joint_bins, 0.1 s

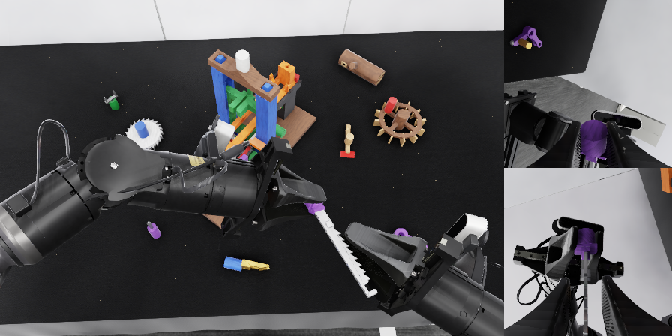R joints 68 29 -16 58 -18 47, 140 -112 261, 60 80 3, -19 18 -96, 21. L joints -46 81 -68 -59 43 -31, 192 -64 262, 3 -89 -45, 29 -42 86, 18. Camera 2 -3 704, 47 0 -88, -4 -100 -2

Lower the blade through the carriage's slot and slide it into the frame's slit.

130 127 128 133 127 123 55 128 128 128 128 128 128 0
